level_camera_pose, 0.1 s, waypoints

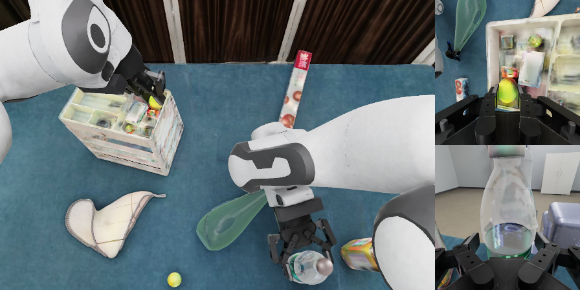R 201 754 4, 28 26 -92, -96 1 -28, 85. L -143 614 358, 31 95 -8, -91 32 25, 25. Camera 860, 0 93 37, 100 0 0
R550688251528526408404501472085 L464654340531595492409532525025

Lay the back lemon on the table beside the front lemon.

R547683261527526407404500472085 L463649339531595492408531524000
